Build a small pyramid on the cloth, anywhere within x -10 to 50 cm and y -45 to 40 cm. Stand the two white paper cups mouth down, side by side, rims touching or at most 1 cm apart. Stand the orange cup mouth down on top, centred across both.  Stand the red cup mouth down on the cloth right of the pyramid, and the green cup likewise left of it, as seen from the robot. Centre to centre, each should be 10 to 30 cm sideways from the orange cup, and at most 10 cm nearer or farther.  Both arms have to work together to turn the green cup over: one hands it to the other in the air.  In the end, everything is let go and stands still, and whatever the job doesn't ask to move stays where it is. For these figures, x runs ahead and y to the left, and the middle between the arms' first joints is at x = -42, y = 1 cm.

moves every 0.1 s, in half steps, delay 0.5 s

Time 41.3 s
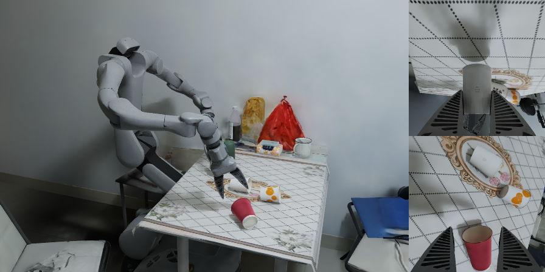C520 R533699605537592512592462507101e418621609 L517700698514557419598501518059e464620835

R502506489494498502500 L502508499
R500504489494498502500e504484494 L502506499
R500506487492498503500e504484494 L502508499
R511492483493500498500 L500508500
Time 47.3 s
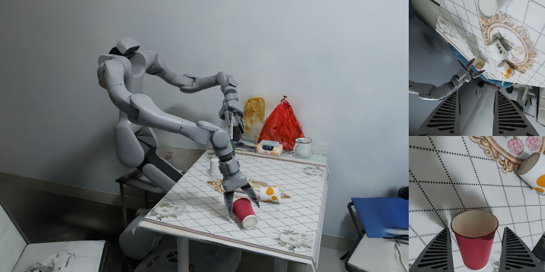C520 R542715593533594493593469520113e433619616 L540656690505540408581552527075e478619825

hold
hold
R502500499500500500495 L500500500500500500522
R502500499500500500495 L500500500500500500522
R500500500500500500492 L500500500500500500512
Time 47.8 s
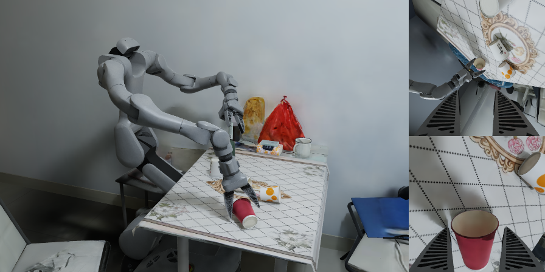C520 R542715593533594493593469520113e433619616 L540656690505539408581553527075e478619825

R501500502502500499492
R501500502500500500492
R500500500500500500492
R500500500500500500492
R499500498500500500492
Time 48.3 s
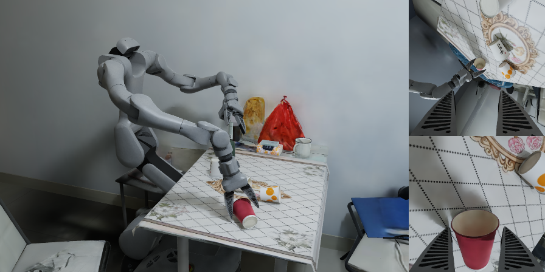C520 R542716593533594493593469520108e433619616 L540656690505539408581553527095e478619825

R499500498500500500492
R500500500500500500492
R500500500500500500492
R500500500500500500492
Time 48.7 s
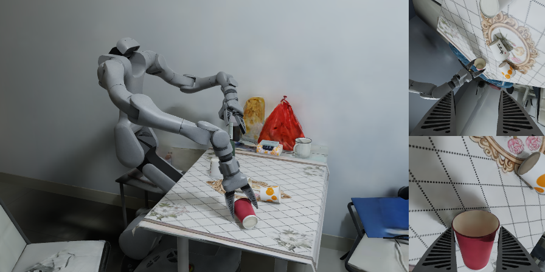C520 R543715593533594493593469520093e433619616 L540656690505539408581553527096e478619825

R500500500500500500495
R500500500500500500506
R496470501
R494440502 L499500498
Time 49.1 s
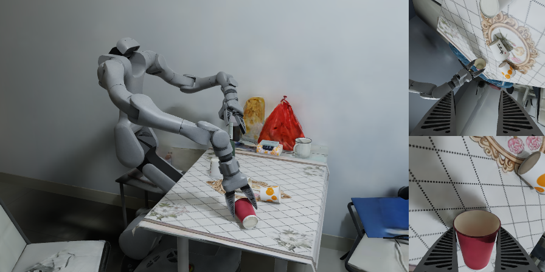C520 R542716593533594493593469520089e433619616 L540656690505539408581553527096e478619825

R500432500
R502454510497492491500 L500502496
R501472525494482483500 L500502494
R495480534490476480500 L500504494
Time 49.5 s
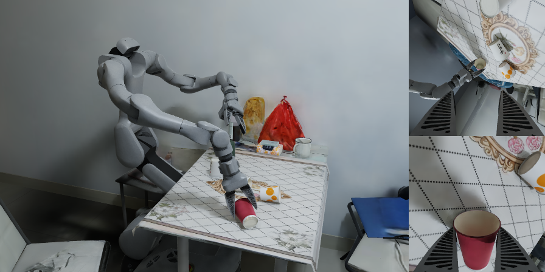C520 R541715594532595493593470521089e432618614 L540656690505539408581553527096e478619825

R492480537487474477500 L501506491
R493480539487472477500 L500506489
R489484540487472477500 L502506489
R490486542488472479500 L503508486
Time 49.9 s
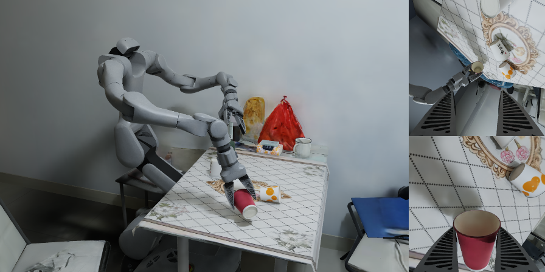C520 R542705597538592494589465528089e425615609 L539656689504539408581553526096e478620825

R488488543488472479500 L505508483
R491486544487472477500 L506508481
R487488545488472479500 L506508481
R488488543488472479500 L506508481
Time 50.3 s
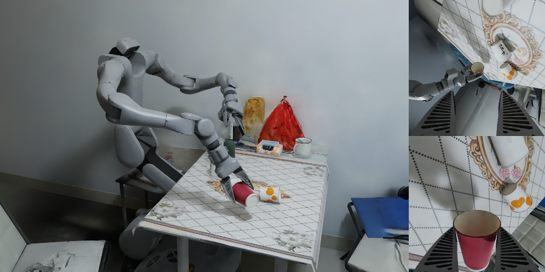C520 R542701604553585494577455546089e413615604 L538657687504539408580554526096e478620824

R490486542488472479500 L506508481
R491486544490472478500 L504508482
R491484544490472478500 L504508482
R491486544487472477500 L505508483
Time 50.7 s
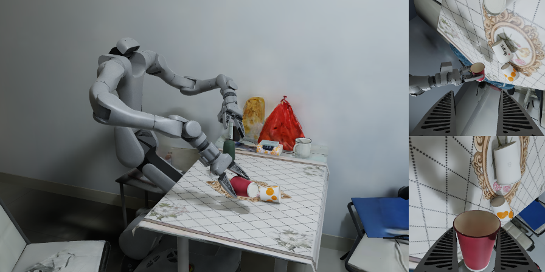C520 R541697615568573501554449567089e401614602 L538659683504539408580554526096e479622822

R491486546487472477500 L506506487
R491486546490472478500 L507506489
R493484543490472478500 L507506489
R492484541487472477500 L507506489
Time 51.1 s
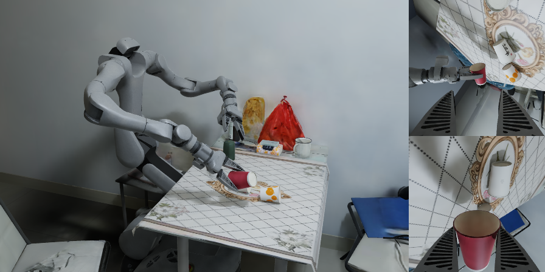C520 R540693624578562510529449581089e393613602 L537661680504539408580554526096e480624820

R492484541487472477500 L508506486
R493486543488472479500 L509508484
R495484544488472479500 L508508482
R496482546489472476500e501524508 L508508480
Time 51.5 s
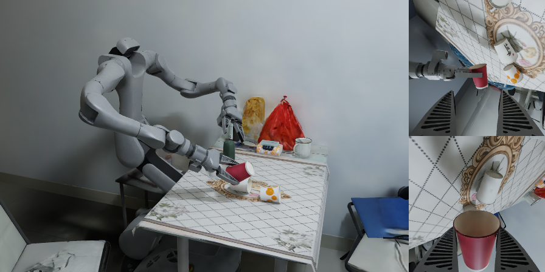C520 R539689634584549523503454589089e388614602 L537662677504539408580554526096e481625818

R496484542490474478500e503526509 L508506482
R494498530495484487500 L508502488
R496494525496486489500 L509502490
R500486523493486488500 L509504490
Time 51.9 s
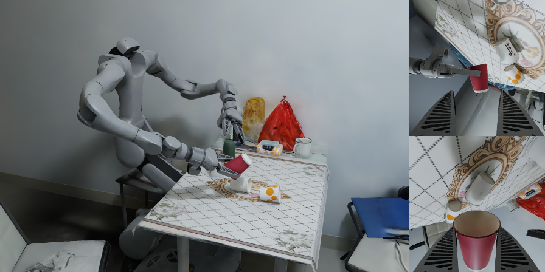C520 R537686642585540535480463591089e387615603 L537664675504539408580554526096e482626816

R501486521494488489500 L508504493
R501486519497488491500 L508504493
R501488515497490491500 L509504495
R504490511497494492500 L509502497
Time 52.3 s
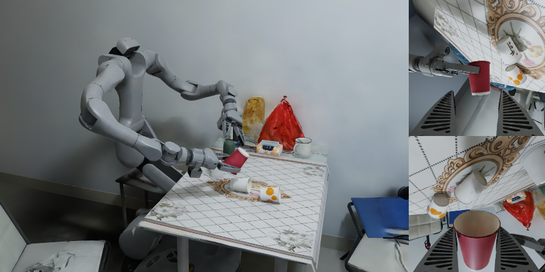C520 R536684649583532546461473588089e388619604 L537665672504539408580554526096e482628814

R502490512498494494500 L508502497
R500490513498492494500 L506502498
R502490510497492492500 L508502497
R503488509497494492500 L508502497
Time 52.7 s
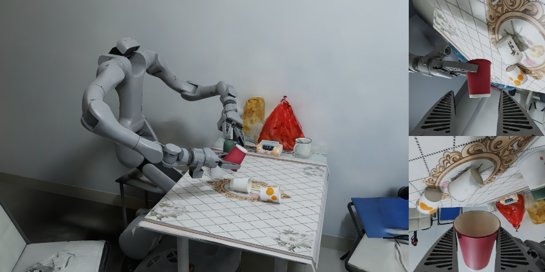C520 R536682653580528553451480585089e389620605 L537665670504539408580554526096e483628813

R504490505 L508502497
R503492503 L506502500
R503494501 L506502500
R503494501 L506502500
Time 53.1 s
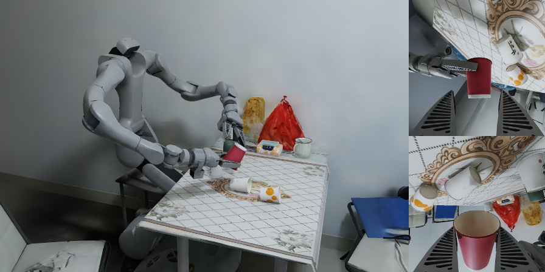C520 R535682656578527556447483583089e390621605 L537666669504539408580554526096e483628812

R503494501 L506502500
R501494504 L504502500
R501494502
R503496501
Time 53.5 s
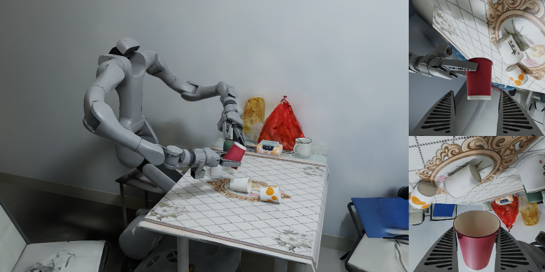C520 R535681656578526557446484582089e391622605 L537666669504539408580554526096e483628812

hold
hold
hold
hold
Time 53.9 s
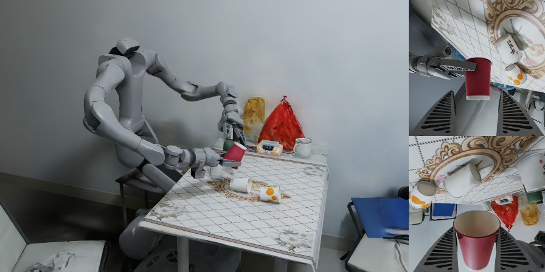C520 R535681656578526557445484582089e391622605 L538666669504539408580553527096e483628812

L501510478
L503518461498498501500
L503514456
L501506474
L501504480
L503508480
L502508478
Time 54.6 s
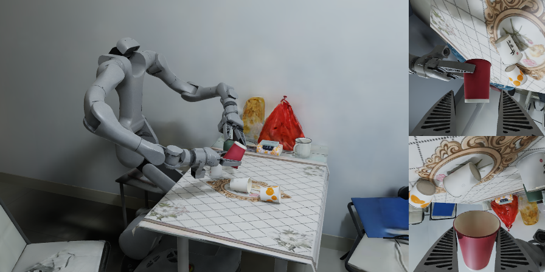C520 R536681656578525557445484582089e391622605 L538668667505540408580553527096e484629810

L504504482
L501504487
L502504489
L502504489
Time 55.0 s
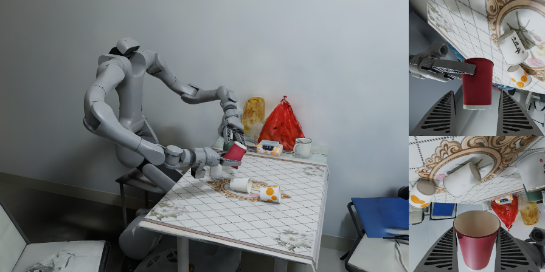C520 R536681656578525557445484582089e391622605 L538670660505539408580553527096e485631805

L503502490
L501502491
L501504491
L500502496
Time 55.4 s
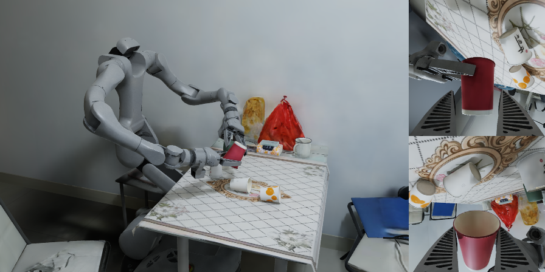C520 R536681656578525557445484582089e391622605 L538672657505539408580553527096e486632803

hold
hold
hold
L502498499500500500495
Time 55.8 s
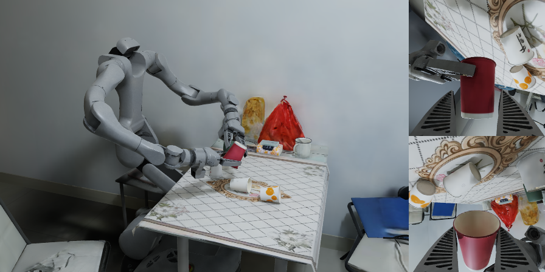C520 R536681656578525557445484582089e391622605 L539672656505539408580553527096e486632802

L502498499500500500495
L500500500500500500492
L498502501501500502492
L500502500500500500492
L498500501500500500492
L500498500500500500492
